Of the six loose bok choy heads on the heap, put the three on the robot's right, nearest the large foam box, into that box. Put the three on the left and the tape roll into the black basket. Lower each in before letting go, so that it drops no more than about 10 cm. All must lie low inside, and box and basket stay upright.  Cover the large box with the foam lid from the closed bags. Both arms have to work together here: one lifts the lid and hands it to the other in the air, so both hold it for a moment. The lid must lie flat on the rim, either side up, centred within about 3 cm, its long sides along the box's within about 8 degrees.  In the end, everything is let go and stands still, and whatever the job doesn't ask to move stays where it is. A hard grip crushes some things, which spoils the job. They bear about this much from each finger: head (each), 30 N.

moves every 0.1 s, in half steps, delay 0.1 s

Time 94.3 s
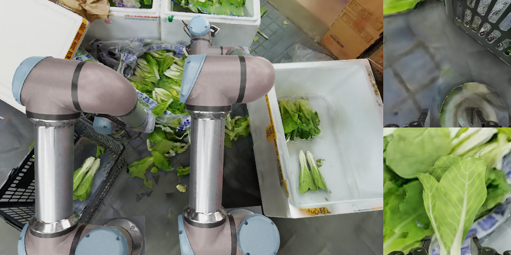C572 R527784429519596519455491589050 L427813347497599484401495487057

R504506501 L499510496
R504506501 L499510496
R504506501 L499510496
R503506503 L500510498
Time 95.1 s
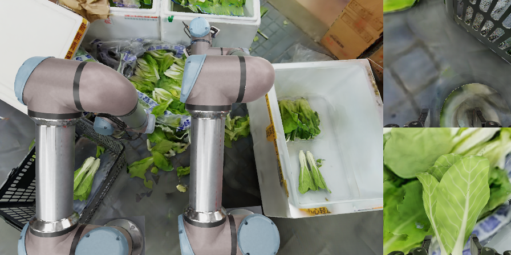C572 R527786429520596519455491589050 L427815346497599484401495487057

R503506503 L499510496
R503506503 L499510496
R503506503 L498510498
R503506503 L498510498
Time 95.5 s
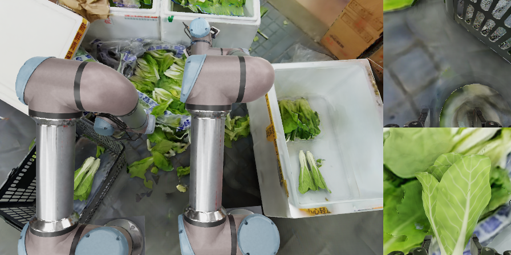C572 R528787429520596519455491589050 L427816346497599484401495487057

R503504503 L498508498
R503502503 L498506498
R502502502 L498504498
L500504498
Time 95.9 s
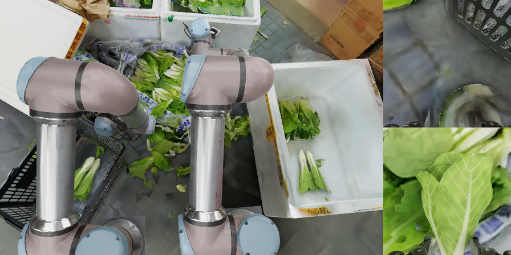C572 R528787430520596519455491589050 L427817346497599484401495487057

hold
hold
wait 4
R500498500500500500477 L500498500500500500460
R500498500500500500477 L500498500500500500460
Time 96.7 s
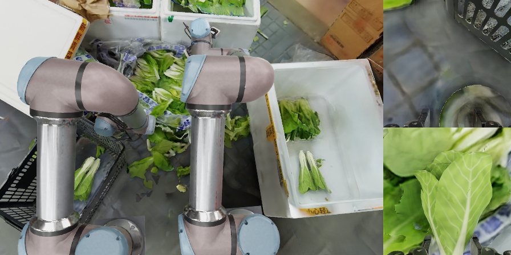C572 R528787430519596519455491589050 L427817346497599484401495486057

R500500500500500500477 L500498500500500500460
hold
R500500500500500500493 L500500500500500500460
L500500500500500500465
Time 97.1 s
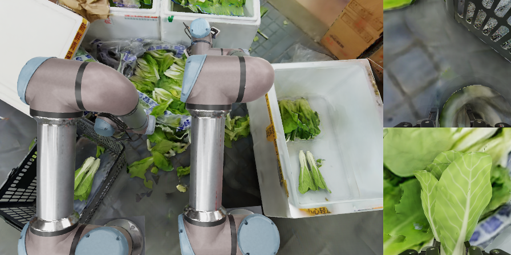C572 R528787430519596519455491589027 L427817346497599484401495486022

L500500500500500502479
L500500500500500500483
L500498500500500500483
L498498500500500500483
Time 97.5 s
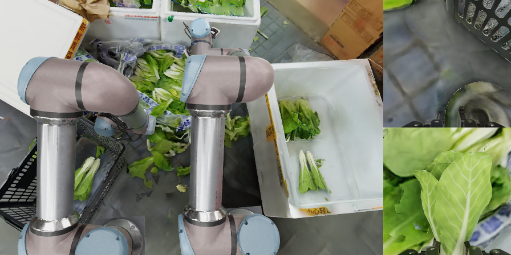C572 R528787430519596519455491589027 L427817346497599484401495486018

L500498500
L500500502
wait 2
R498462489 L500460508
R498424479 L501420513
R501392457 L502382519
R503372441 L504358521
R509372420496492501500 L505344524
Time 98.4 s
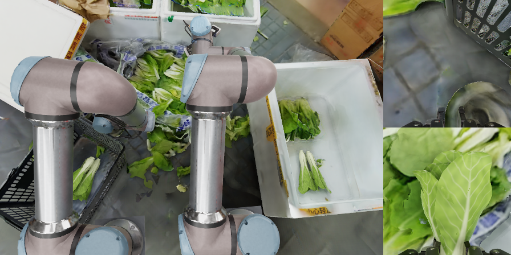C572 R528779427519596519455491589027 L427807348497599484401495486018

R515374405493482503500 L505338524
R522382392489474504500 L505336524
R526390383487468505500 L505334524
R532398374487464505500 L506334520
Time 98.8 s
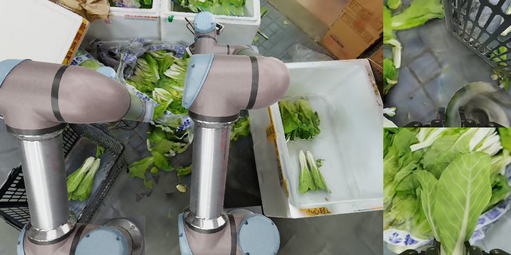C572 R530764415517597518449494585027 L428788351497599484401495486018

R536404371487462505500 L505332513
R542408366487462505500 L502332502
R546410365485462505500 L500332492
R550410364485462505500 L495334474
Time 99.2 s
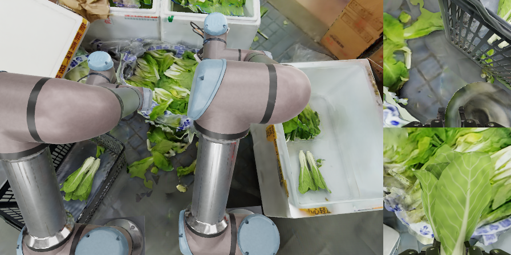C572 R534752400512598514436497577027 L428768352497599484401495486018

R555410363485462505500 L491338457
R559410363485462505500 L485350435500502500490
R562410364485462505500 L481358418500504500490
R566408365487462505500 L477374399500512500490
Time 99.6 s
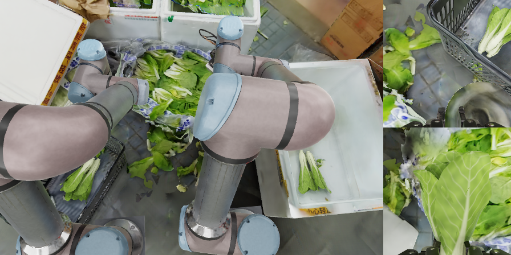C572 R541741384509599509425501566027 L427748347497599484401495487018

R570408366487462505500 L474384384500520498490
R576408367487462505500 L473396369500524498490
R580408368485462505500 L471402361500528498490
R585408371485462505500 L469406354500530498490
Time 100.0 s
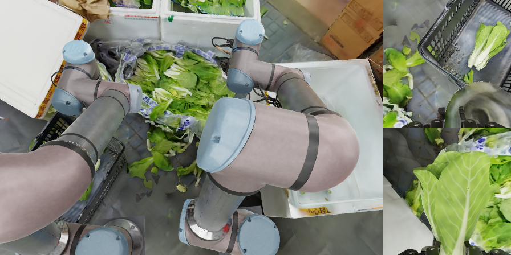C572 R550730368506600505415502553027 L424734333497599484400496495018

R589406374485462505500 L467406350500532498490
R594404377485462505500 L466406345500532498490
R572426407489470504500 L473430379500524498490
R575426410489470504500 L474430378500524498490
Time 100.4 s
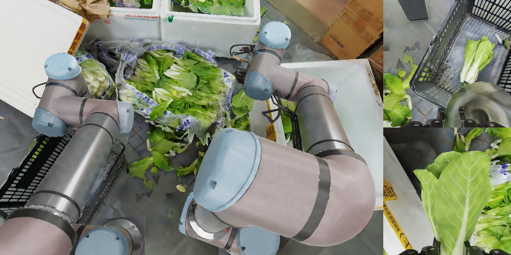C572 R561719353503600499408504539027 L420723316495599485400497507018

R581424411489470504500 L472428373498524498490
R594416406487468505500 L471418361498526498490
R607408403487464505500 L467410350498530498490
R615402404487464505500 L467406343500530498490
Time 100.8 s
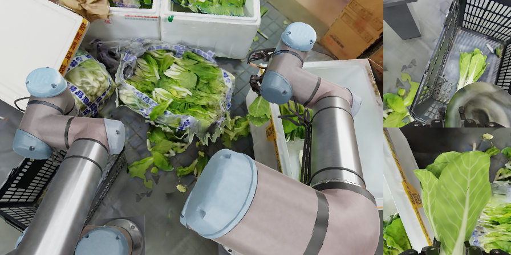C572 R571710343502600494404503527027 L417713301495599486402498517018

R590422427489472504500 L474430378500524498490
R595422431489470504500 L474428376500524498490
R600420434489470504500 L473426371500524498490
R615412433487466503500 L470418358500526498490
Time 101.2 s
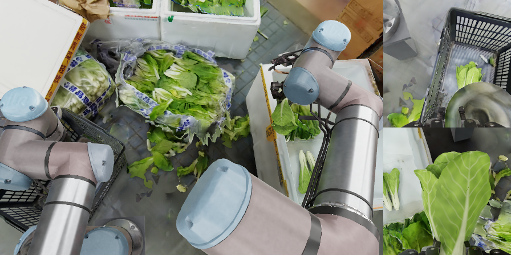C572 R583700334501599489401503514027 L413703285494599487404498528018

R628404432487464503500 L468410348498530498490
R602424447489472504500 L475430380500524498490
R607422452489472504500 L476426378500524498490
R612418455489472504500 L474422374500524498490
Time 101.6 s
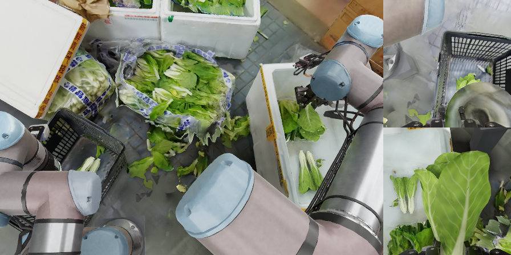C572 R597690326501599485400501500027 L410694268494599487408499538018

R589436466491478502500 L479438399500518498490
R565454475493484503500 L485456427500514498490
R538474484496490501500 L491474457500508500490
R520486492 L496488479
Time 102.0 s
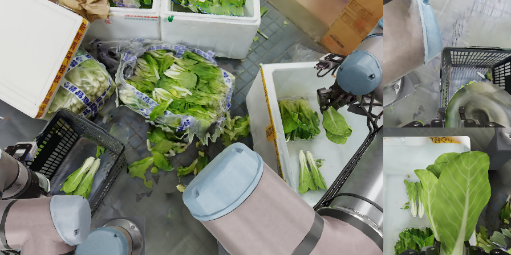C572 R607683323502598481400500491027 L407687257494599488411500545018

R511494496 L498494489
R504496499 L499496496
hold
hold
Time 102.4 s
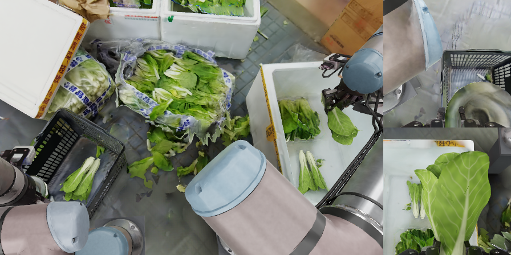C572 R608682322502598481401500490027 L407686256493599488411500546018

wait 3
L499504504
L497508514
L494514527
L489524543
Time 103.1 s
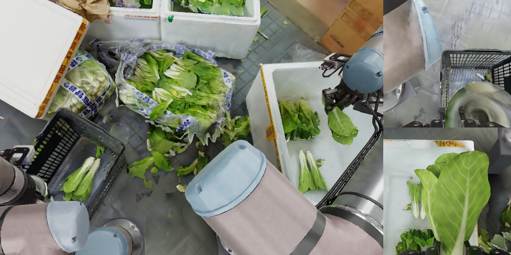C572 R608682322502598481400500490027 L407686257493599488411499546018

L483536558
L476548573
L469562585
L463576596
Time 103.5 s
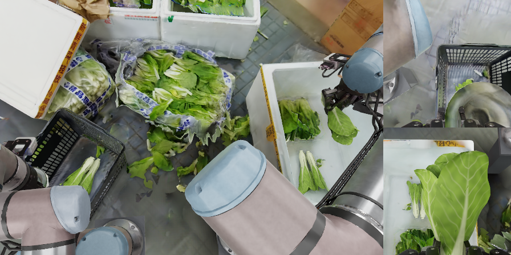C572 R608682322502598481400500490027 L405690264493599488411499546018

L455592601
L449610603
L443626602
L436642595
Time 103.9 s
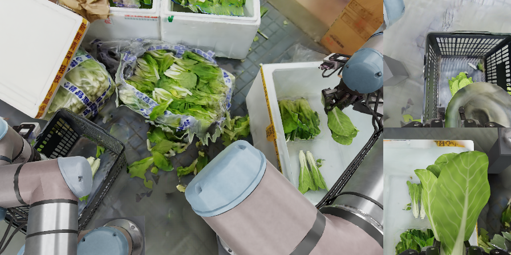C572 R608682322502598481400500490027 L399701277493599488411499546018

L432658585
L429672572
L426684558
L426694539
